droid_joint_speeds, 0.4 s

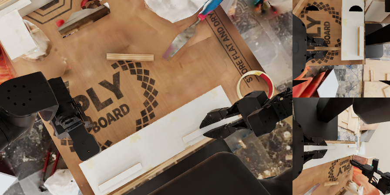R joints 1 -109 63 -143 -19 -10 5, 159 -162 54, 14 70 -70, 99 -6 15, 16. L joints -103 37 -125 -107 -8 -21 -62, 329 124 21, -8 0 -100, 3 100 0, 15. Camera 169 19 1006, 15 -9 -99, -51 -86 0

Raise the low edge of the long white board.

[0.00, 0.00, 0.00, 0.00, 0.00, 0.00, 0.00, 1.00, 0.00, 0.04, 0.00, -0.09, -0.02, 0.06, -0.02, 1.00]
